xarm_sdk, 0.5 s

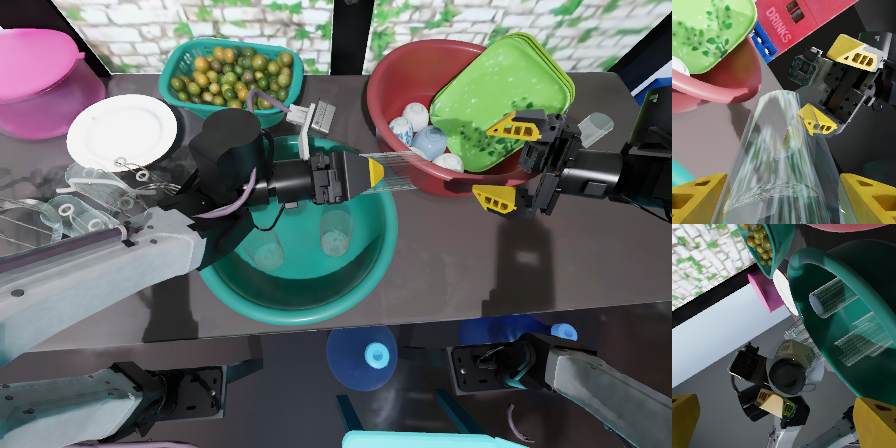R 284 -217 257, 45 82 -34, -55 -4 -83, 79. L 285 -46 239, 15 -98 -9, -53 -16 83, 54. Camera 65 29 570, 39 -7 -92, -7 -100 4
right.set_servo_cartesian([283.6, -217.0, 257.1, -112.4, 25.8, -38.8])
right.set_gripper_position(713)
left.set_servo_cartesian([285.2, -46.0, 239.0, 96.4, -33.1, 5.2])
left.set_gripper_position(492)

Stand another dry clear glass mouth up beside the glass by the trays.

right.set_servo_cartesian([281.2, -193.7, 243.4, -113.0, 31.3, -38.7])
left.set_servo_cartesian([279.4, -71.0, 241.8, 90.7, -31.0, 2.8])
left.set_gripper_position(361)
